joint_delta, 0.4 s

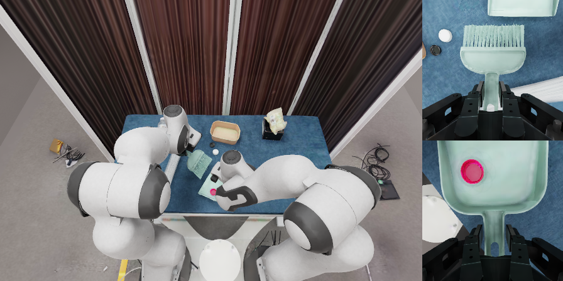R joints 33 -4 5 -162 -4 153 -66, 280 -38 82, -4 -7 -100, 88 -47 0, 33. L joints -11 -5 5 -149 -5 147 67, 449 190 159, 6 -6 -100, -91 41 -8, 21. Camera -127 34 1165, 54 3 -84, 6 -100 0

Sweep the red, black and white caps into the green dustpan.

R459556441560521509360467 L511614510643503458502479
